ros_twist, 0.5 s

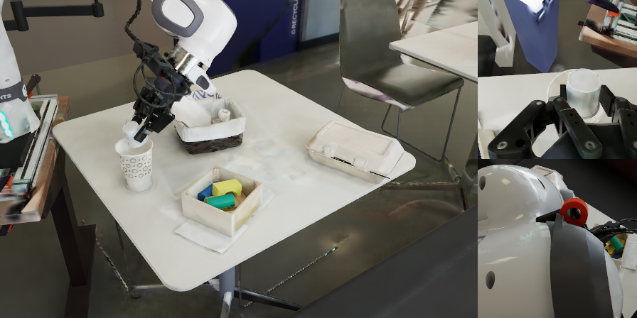R 352 -263 147, -66 -23 -72, -35 93 3, 45. Camera 428 -1177 684, 15 81 -57, 99 -17 1

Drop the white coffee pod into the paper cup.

twist: {linear: {x: 0.001, y: 0.000, z: 0.001}, angular: {x: -0.01, y: 0.01, z: 0.00}}
gripper: {position: 0.005}
